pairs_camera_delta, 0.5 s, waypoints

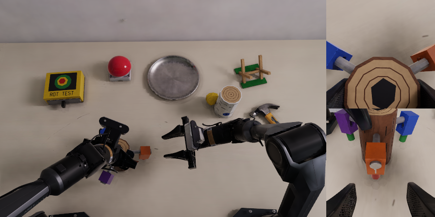R 13 120 817, -91 25 32, -10 -90 43, 55. L -136 128 784, 13 8 99, 91 38 -15, 70. Camera 876, 0 -43 -90

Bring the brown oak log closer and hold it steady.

R: position x=-22 y=+2 z=+0 rotation rx=+0.1 ry=-1.2 rz=+0.4 grip=-1 | L: position x=+9 y=-5 z=+4 rotation rx=+2.7 ry=+3.0 rz=-1.3 grip=-20
